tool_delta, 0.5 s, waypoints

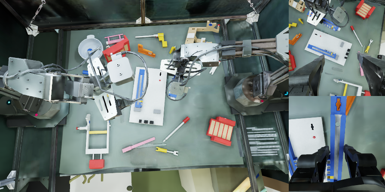R 137 742 293, 5 100 3, 98 -4 -18, 26. L -48 503 149, 59 78 21, 34 0 -94, 62. Camera 861, -1 97 26, 100 1 0

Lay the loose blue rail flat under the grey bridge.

R470442547503502491474 L500500500500500500501
